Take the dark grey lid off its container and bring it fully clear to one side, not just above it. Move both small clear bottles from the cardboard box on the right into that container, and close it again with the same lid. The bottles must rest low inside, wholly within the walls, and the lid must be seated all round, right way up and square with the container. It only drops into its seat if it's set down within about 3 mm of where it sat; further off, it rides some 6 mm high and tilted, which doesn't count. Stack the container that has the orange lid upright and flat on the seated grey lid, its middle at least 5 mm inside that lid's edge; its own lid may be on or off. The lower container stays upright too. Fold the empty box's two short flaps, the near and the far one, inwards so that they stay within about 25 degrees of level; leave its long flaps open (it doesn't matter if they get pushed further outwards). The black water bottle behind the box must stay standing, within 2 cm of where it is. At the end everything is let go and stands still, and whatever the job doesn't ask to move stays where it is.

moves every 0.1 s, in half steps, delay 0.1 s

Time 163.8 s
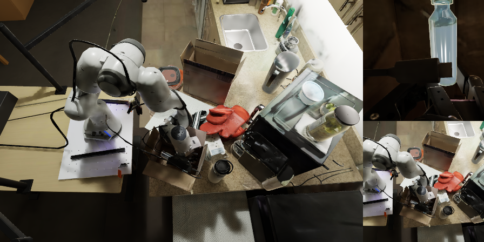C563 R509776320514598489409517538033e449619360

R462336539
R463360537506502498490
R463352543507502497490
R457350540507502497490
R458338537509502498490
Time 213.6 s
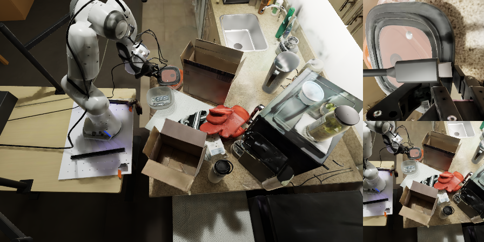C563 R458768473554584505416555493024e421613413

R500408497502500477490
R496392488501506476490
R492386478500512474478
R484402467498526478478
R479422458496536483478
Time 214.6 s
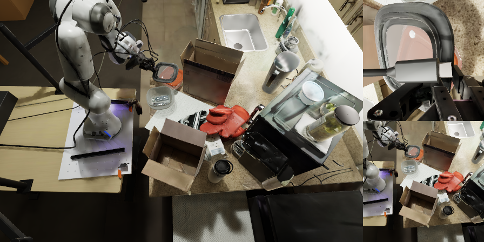C563 R454751471565575486427566517022e410606410

R487478464495556497490
R490482462495556497490
R490488462494556499490
R493488459496556501490
R496488457494556502490
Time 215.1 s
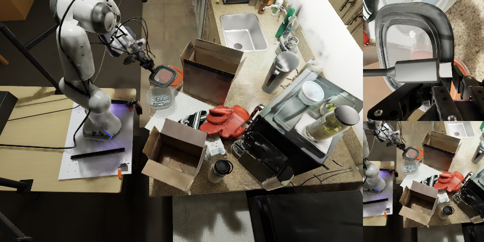C563 R453749466557574466438567541022e410608411

R501488453494558502490
R505488449495558504490
R510488446495558504490
R512488444495558504490
R513488440497558505490
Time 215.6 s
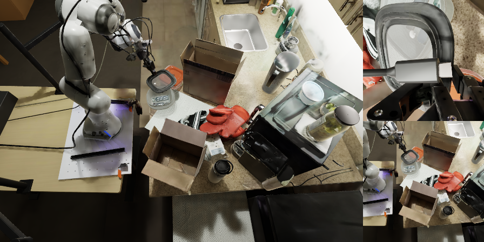C563 R455748459543575449455566560022e413609413

R512488439497558505490
R509488438497556505490
R507488442497552505490
R499488457495538507490
R494492464498532507490
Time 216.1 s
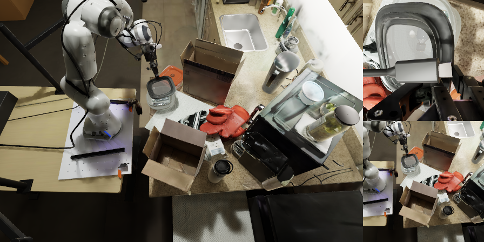C563 R461748449523576439478565573021e418610412

R489496468498528507490
R488498469498524507490
R487502474499518508490
R486506480499514508490
R486510486501512507490
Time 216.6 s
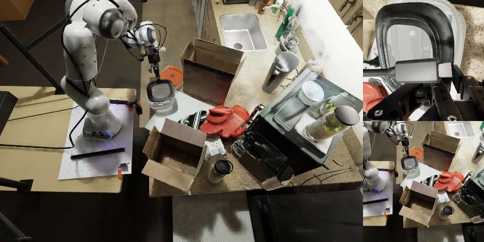C563 R462749446516576437486564575021e420611411

R486512489503510507490
R484512490503510507490
R484506490502508509490
R482500491501506507490
R482496491501506507490
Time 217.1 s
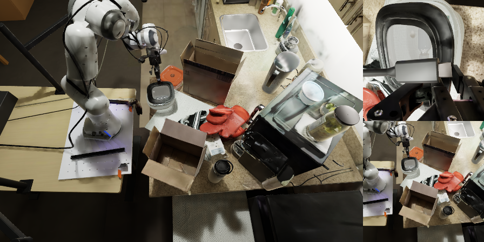C563 R462752445513577438488563576021e421612412

R482494491501506507490
R482494491501504507490
R482492491499504506490
R482492491499504506490
R482492491499504506490
R482492491498504507490
R482492491498504507490
R484492490499504506490
R484492490499504506490
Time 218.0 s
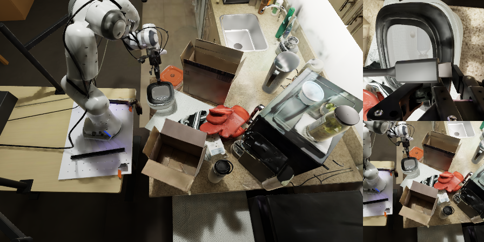C563 R462753445513578438488563577021e421612412

R484492490499504506490
R485492491499502506490
R487492490499502506490
R487492490499502506490
R487492490499502506490
R487492490499502506490
R487492490499502506490
R487492490
R490490490
R491490492
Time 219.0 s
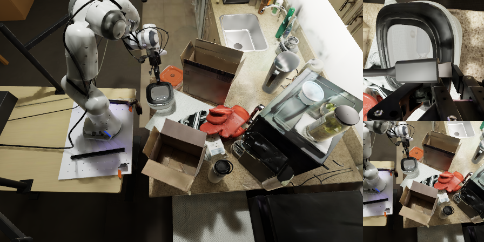C563 R461753445510578438489563577021e421612411

R495488494
R496488495
R496488495
R496488495
R496500495497498500490
R497510493496496498490
R498512494
R497518497496496495490
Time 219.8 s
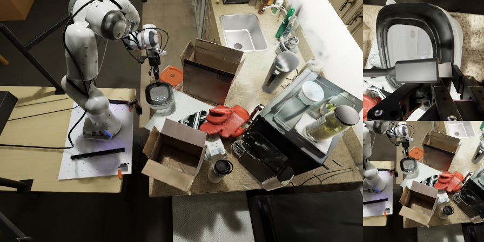C563 R460753444510578438488563577021e422612411

R500522500496496495490
R503524503498496494490
R505524503497496493490
R508524507498496491490
R509526508499496493490
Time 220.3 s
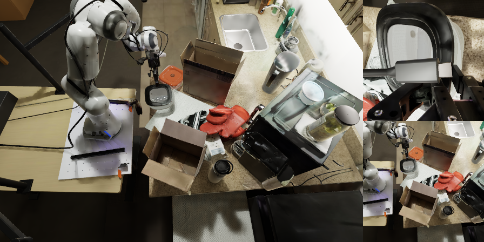C563 R458756442509577437487564576021e422613412

R510524510499496493490
R510520510499496493490
R512514508499496493490
R513512510499496493490
R512510511499496493490
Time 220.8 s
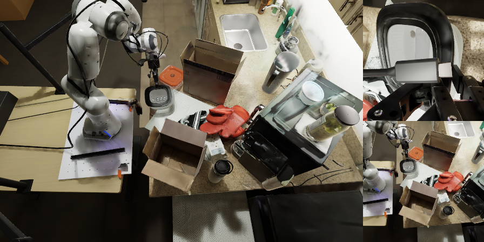C563 R458758442510577436487564575021e423614413

R512510511499496493490
R512510511499496493490
R513510510499496493490
R513510510499496493490
R510510510501498494490
R510510510
R510510510
R510510510
R510510510
R510510510
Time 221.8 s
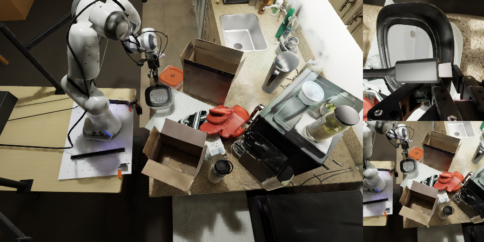C563 R458758443511576436487565575021e423614414

R509510508
R505510506
R503508503
hold
hold
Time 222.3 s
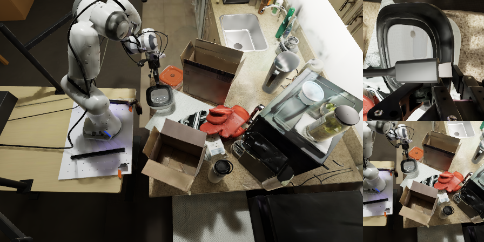C563 R460759443513576437488565575021e423615415

hold
hold
R500500500500500500517
R500500500500500500517
R500500500500500500517
R500498500500500500509
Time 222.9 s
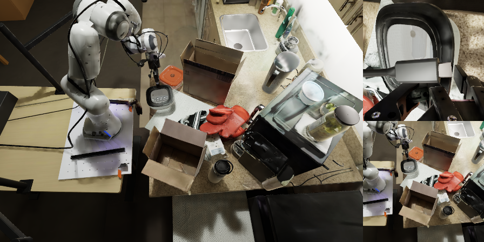C563 R460760444513576437488564575037e423615415

R500494497
R500492497
R500492497
R500492497
R500492497
R500492497
R500492497
R498472510
R495454525
R495444548497490500500
R493440568496478501500
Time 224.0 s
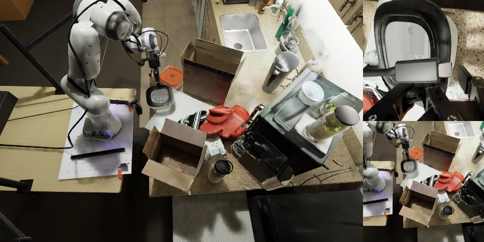C563 R461758446514577438488564576038e423615415

R493462583493466503500
R498484589490456503500
R500498564490464503500
R504516566490464503506
R511526571490460503506
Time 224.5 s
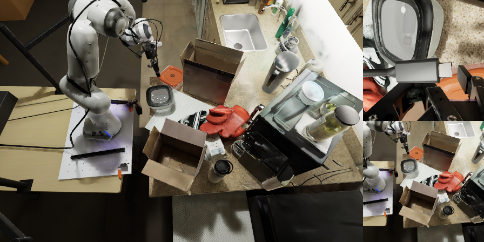C563 R460752461527576441474565572039e419616419

R511522558490468503500
R509524568490464503500
R509526578488460502500
R508520563490466503500
R504522566491466502500
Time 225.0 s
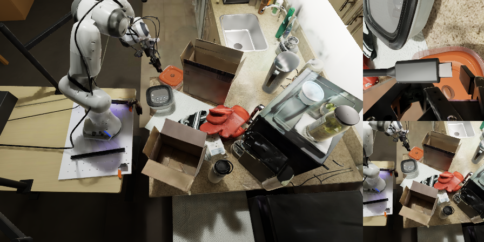C563 R462755473541574447459567562044e418621425

R506522562491468502500
R508520558491470502500
R504520553491474502505
R505520547493476501505
R504518540494480502500
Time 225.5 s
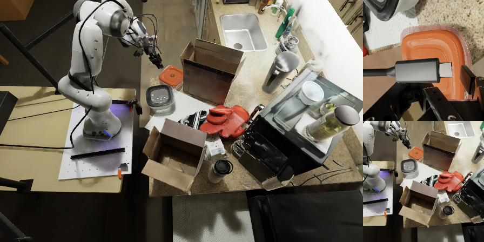C563 R463757483551572453450569552047e417625429

R504516533494482502500
R505514525494486502500
R503514523495488504500
R502516522497488503500
R503516523497486503500
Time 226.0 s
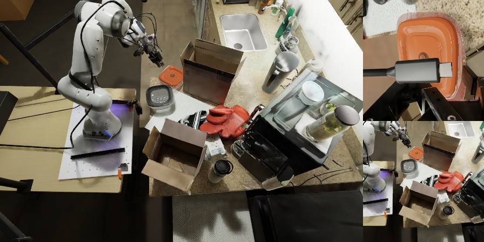C563 R464758488555571456446570547049e416628431

R502516524497486503500
R501514517495490504500
R500514513495492504500
R502512509497494503500
R502512506497496503500
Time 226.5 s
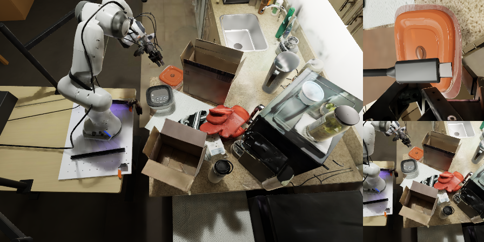C563 R464759491557571458444570544049e416629432

R501512504
R501512504
R501512504
R501510504
R501510504
R501508504
R500504503
hold
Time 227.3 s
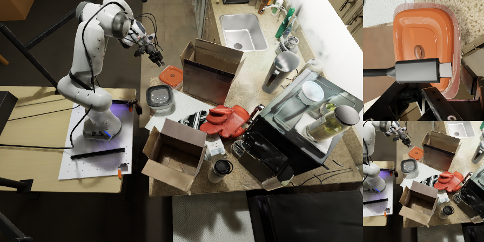C563 R464760491557571458443571543049e416630433

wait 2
R502522496498496501500
R502536490
R504540489
R506542485500496500500
R509536485
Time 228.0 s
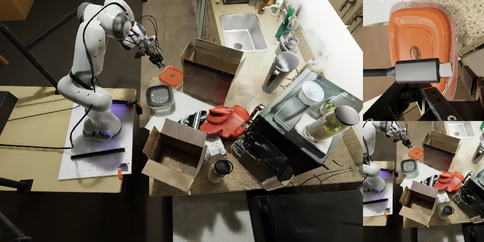C563 R465764490557571458442570541049e417631434

R507528487
R506524485
R503518487
R503516487
R504514486
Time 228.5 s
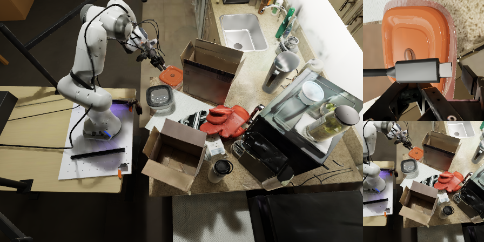C563 R467769489557571459441571539049e418634435

R507514487
R506512488
R501510489
R498506491
R497504493
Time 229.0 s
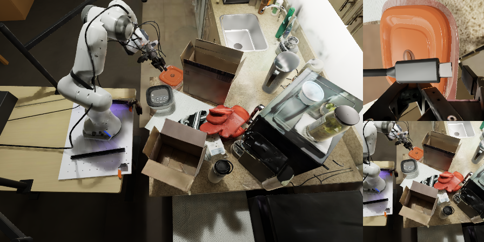C563 R468771488558571459441571539049e418635436

R497502493
R497502493
R497502493
R497502493
R495502491
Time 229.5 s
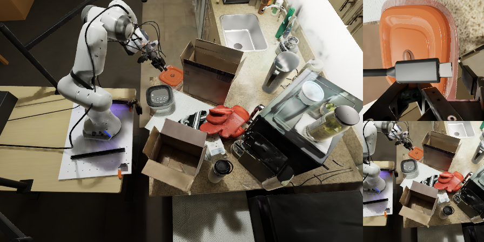C563 R468771488558571459442571540049e418635436

R495502491502500499460
R495502491502500499460
R495502491502500499460
R495502491502502499464
R495502491502502499468
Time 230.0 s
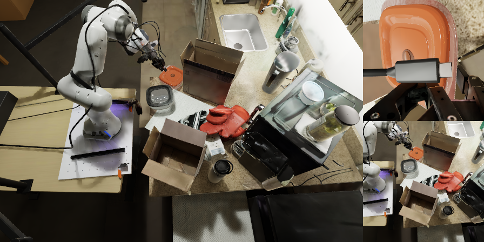C563 R468771488558571459442571539032e418635436

R495502491502502499468
R495502491502502499468
R495502491
R495502491
R495502491
R495502491
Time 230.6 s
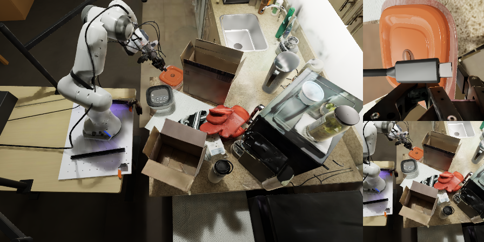C563 R468771488559570460442571540032e418635436

R495502491
R495502491
R495502491
R495502491
R495502491
R495502491
R495502491
R495502491
R490484490497500497490
R484466487495500494490
R477436485491498489490
R472406484487496484490
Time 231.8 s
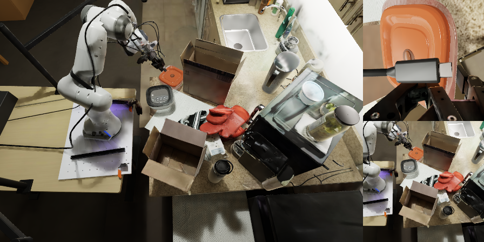C563 R468771487560569459443572539031e417634435

R470374486488492482490
R469354484489490483470
R465350464491490486470
R462354443491490489470
R462386418492492493490
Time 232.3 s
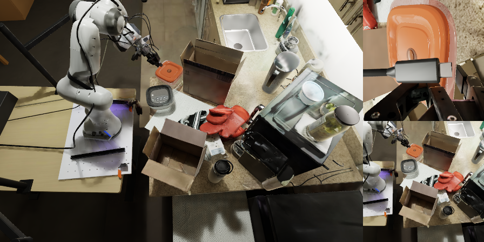C563 R462755486567562459448578533029e411625432

R462416402493496495490
R467442406495498497490
R469458404
R469466407
R472468417
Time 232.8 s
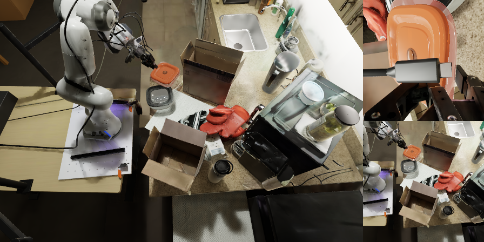C563 R456746470569559458449581530029e406614422

R473466416503498503490
R475464415
R480464424504498505490
R483464421504498505490
R486464426504498505490
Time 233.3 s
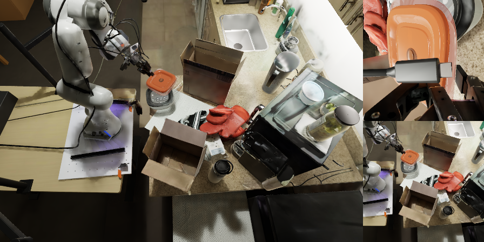C563 R451746454568560458448580530029e403607413

R490466434505498503490
R495466443505498503490
R498468453505498503490
R501468463
R503470472
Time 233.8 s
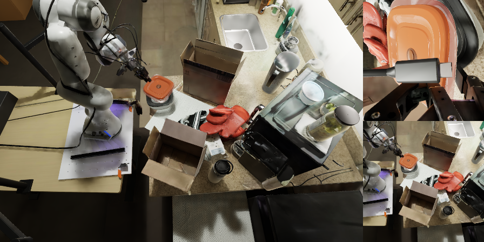C563 R447745442566562459446578532029e401602405

R505470483
R507472489
R508474491504498502490
R508474491
R510474490
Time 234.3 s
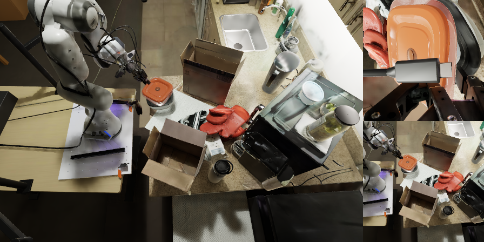C563 R446744437566564459445577532029e400600401

R511472491
R510474497
R511474504
R512476508
R513476510
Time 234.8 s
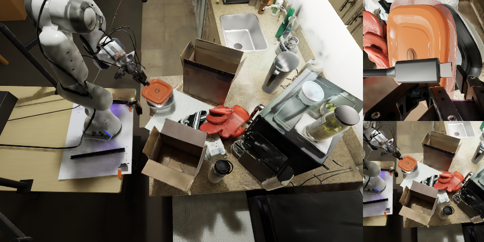C563 R446744434565564460445577533029e399599398

R513476510
R513476510
R513476510
R513476510
R512478508
R509484505
R504490502
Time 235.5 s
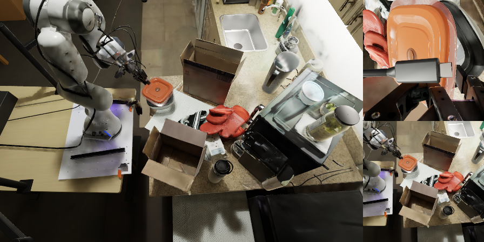C563 R447742435565565461445576534029e399598397

R502496499
hold
hold
hold
hold
hold
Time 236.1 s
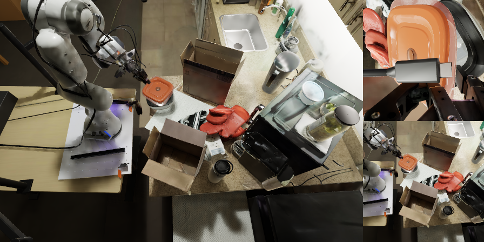C563 R447741435566565461445576534029e398598395

R501510504
R501518507
R501524507
R500530510
R500528510
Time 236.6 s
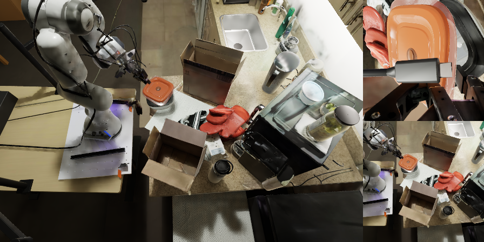C563 R448741435566564461444577532029e398598396

R499532511
R500532513
R501536514
R501532514
R501528514
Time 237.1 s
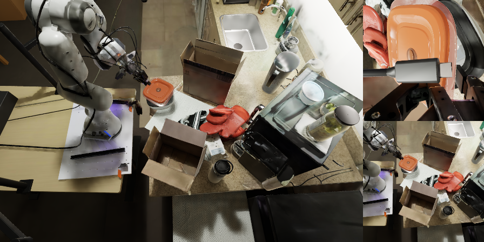C563 R448744435566564461444577531029e399599398

R500522513
R500520513
R500518513
R500516513503504497516
R500516513503504497516
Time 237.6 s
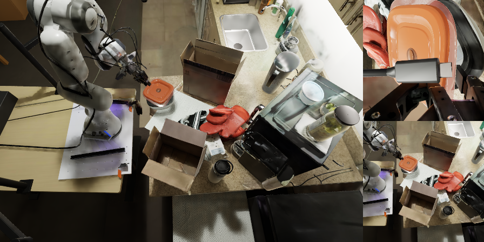C563 R448745435566564461444577531029e400600399

R500516513503504497516
R500516513503504497509
R499516511
R499516511
R499518511
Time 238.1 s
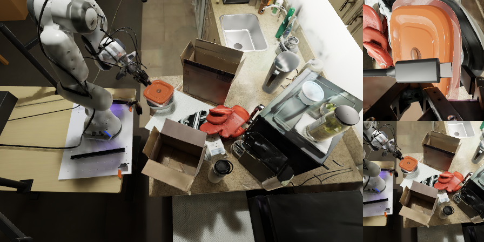C563 R448745435567564462444577531046e400600399

R499518511
R499518511
R498518510
R498518510
R498516510
R499514508
R498512507
R498512507
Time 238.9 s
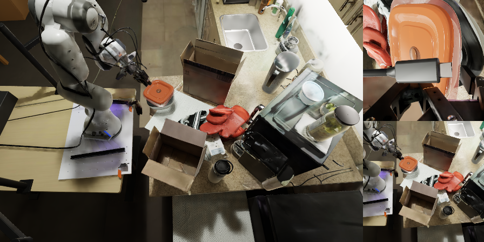C563 R448745436567564462445577532046e400600400

R498512507
R498512507
R499512506
R498512504
R498510504
R498510504
R498508504
R498508504
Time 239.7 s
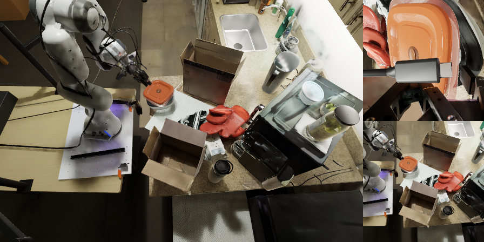C563 R448746436567564461445577532046e400600401

R498506504
R484488513
R471468521
R468426518500502500500
R470384511500504503500
R498374488503516510500
R524378465507528518500
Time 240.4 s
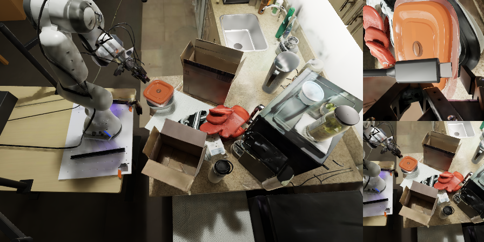C563 R445738439566564460446577534046e398598396

R543406445510538525500
R553434429513544528500
R544458418514546530500
R532474415517546530500
R514484416520546528493
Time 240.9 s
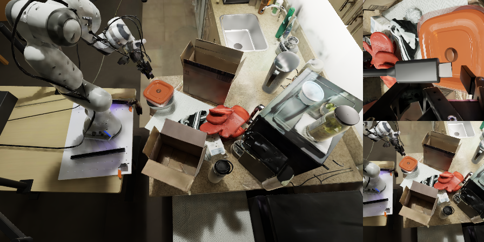C563 R455723430546574451448567552046e394594378

R506490415523544528493
R498494414526544525491
R492496414527544524500
R489496414530544522492
R486498413532544520500
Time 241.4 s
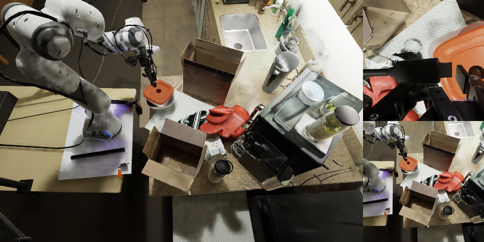C563 R460721414520584449458554573034e392594367

R483498416534546519492
R480500415535546518495
R480500418535546515491
R479502420537544514495
R478502422537544511491
